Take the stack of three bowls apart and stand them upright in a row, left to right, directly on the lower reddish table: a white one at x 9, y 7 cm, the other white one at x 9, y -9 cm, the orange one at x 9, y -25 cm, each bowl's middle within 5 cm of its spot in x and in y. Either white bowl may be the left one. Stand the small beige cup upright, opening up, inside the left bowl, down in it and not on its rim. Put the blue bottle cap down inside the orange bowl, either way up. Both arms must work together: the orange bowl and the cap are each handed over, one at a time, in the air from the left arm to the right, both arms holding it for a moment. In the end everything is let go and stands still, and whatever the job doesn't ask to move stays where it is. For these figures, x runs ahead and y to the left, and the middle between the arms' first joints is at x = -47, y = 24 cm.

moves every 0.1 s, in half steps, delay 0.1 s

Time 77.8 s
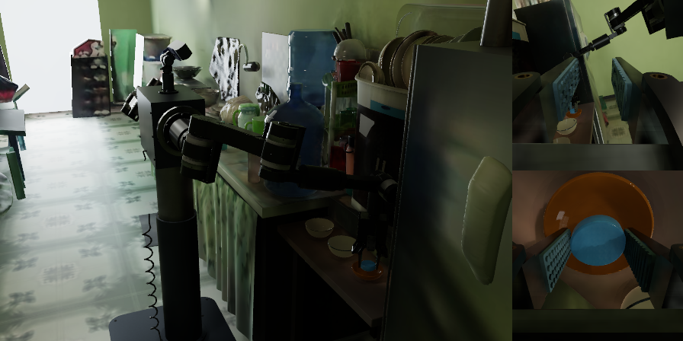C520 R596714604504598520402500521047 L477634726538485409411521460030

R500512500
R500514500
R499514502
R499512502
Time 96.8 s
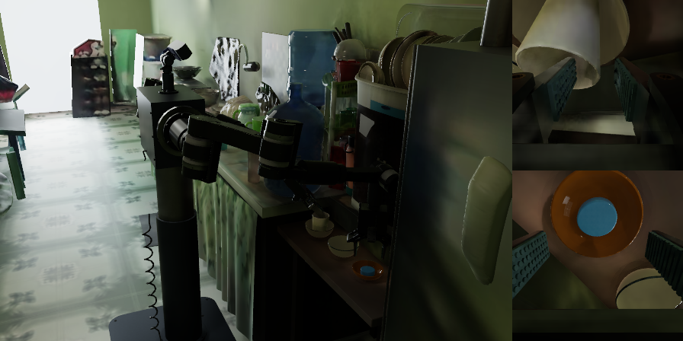C520 R596705605505598521402500520082 L566702688566574488509509599035

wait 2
L491490501
L484482502
L490486502
L491486505
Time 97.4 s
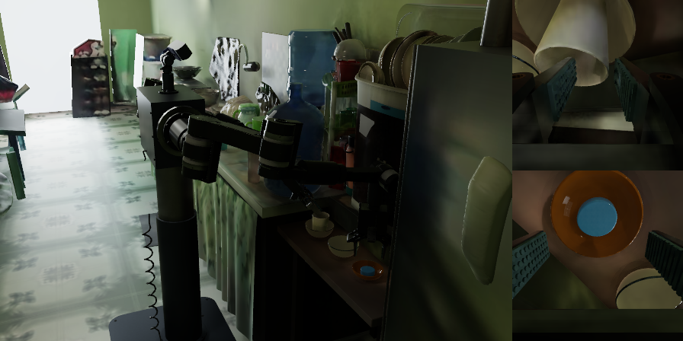C520 R596705605505598521402500520082 L563700687566574487510509599035

L485482505
L490486504
L490486504
L485480505
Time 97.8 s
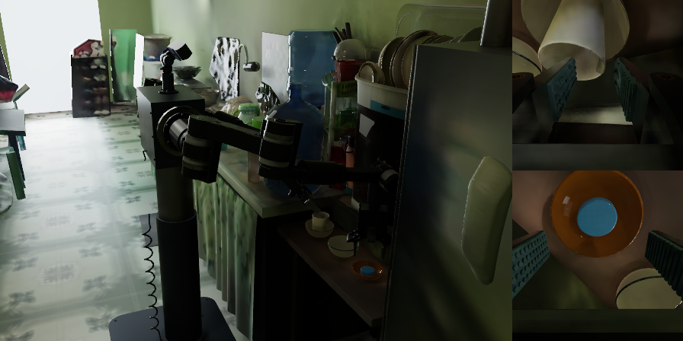C520 R596705605505598521402500520082 L561697688566574487510509599035

L490484504
L490486504502500501521
L485482505500500500521
L488486502500500500516
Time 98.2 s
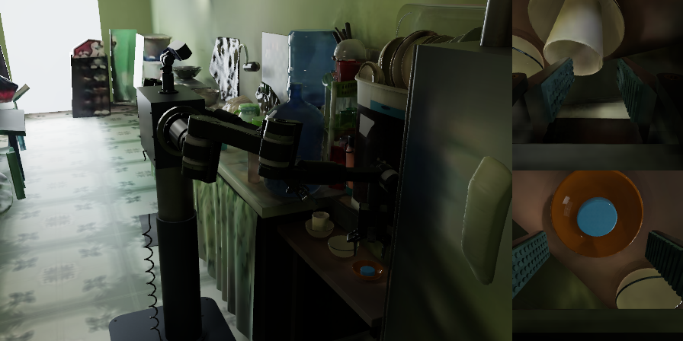C520 R596705605505598521402500520082 L559694688566574487510508599046

L490484504500500500532
L486480503500500500529
L490486502500500500522
L497496503500500500506
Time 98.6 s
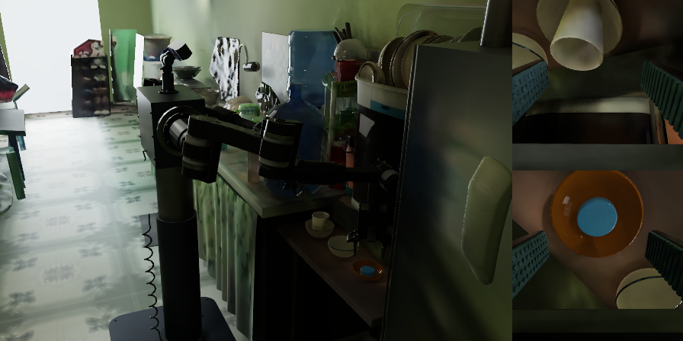C520 R596705605505598521402500520082 L556690689566574487510508599081

hold
hold
hold
hold
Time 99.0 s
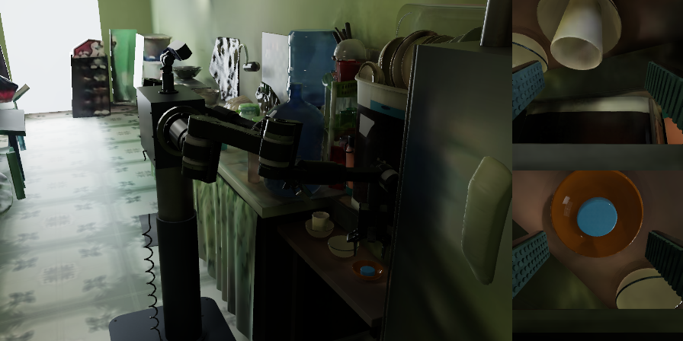C520 R596705605505598521402500520082 L556690689566574487510508599084

hold
hold
hold
hold
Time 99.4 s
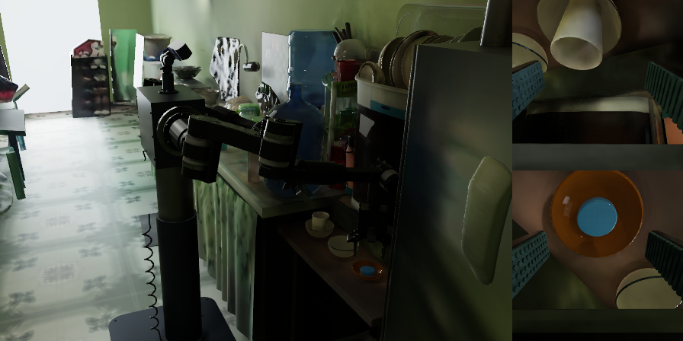C520 R596705605505598521402500520082 L556690689566574487510508599084

hold
hold
hold
hold
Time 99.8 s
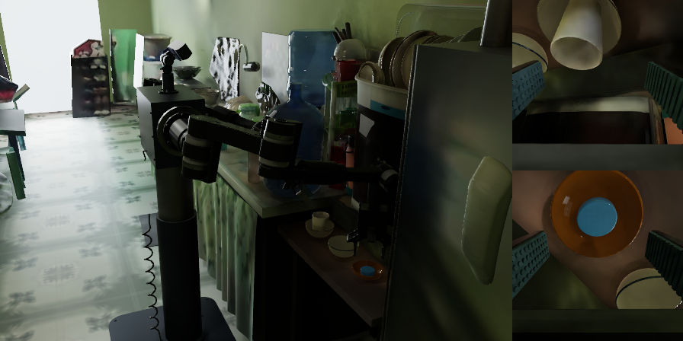C520 R596705605505598521402500520082 L556690689566574487510508599084

hold
hold
hold
hold
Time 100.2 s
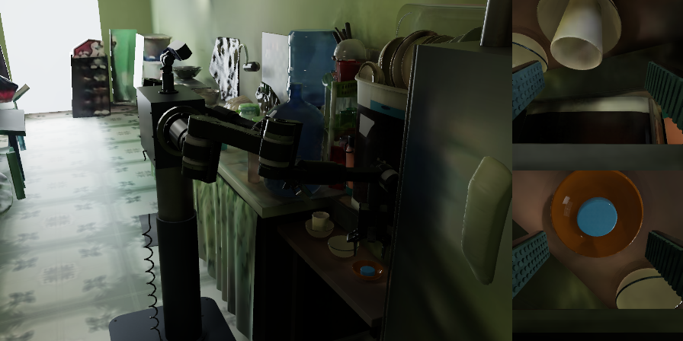C520 R596705605505598521402500520082 L556690689566574487510508599084

done
